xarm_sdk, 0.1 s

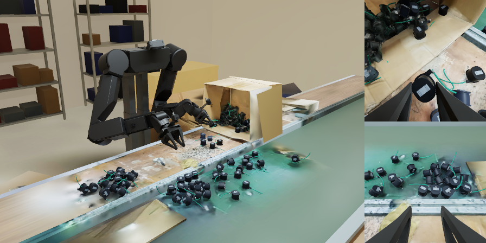R 466 -165 127, 85 0 -53, 0 -100 0, 42. L 275 237 84, 51 60 -62, 75 -66 -1, 33. Camera 1408 -997 700, -70 63 -34, 67 74 0
right.set_servo_cartesian([466.1, -165.4, 126.8, 179.5, -57.8, 0.4])
right.set_gripper_position(354)
left.set_servo_cartesian([275.2, 237.4, 84.5, -178.7, -51.7, 48.0])
left.set_gripper_position(279)

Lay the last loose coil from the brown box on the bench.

right.set_servo_cartesian([466.2, -165.6, 126.8, 179.4, -57.8, 0.5])
right.set_gripper_position(358)
left.set_servo_cartesian([273.6, 203.0, 79.7, -179.6, -51.6, 41.2])
left.set_gripper_position(231)
